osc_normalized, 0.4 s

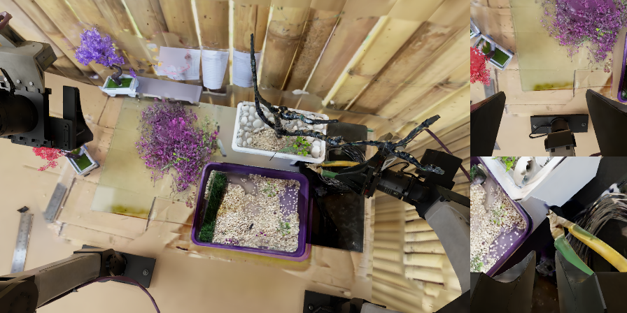R 346 -248 97, 37 83 -40, 74 -53 -41, 21. L 271 351 320, 50 -1 -87, 0 -100 1, 87. Camera 150 1 763, 28 6 -96, 18 -98 -1

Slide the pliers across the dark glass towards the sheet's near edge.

[0.045, -0.039, -0.055, -0.164, -0.188, 0.416, 0.50, 0.000, 0.000, 0.000, 0.000, 0.000, 0.000, -1.00]
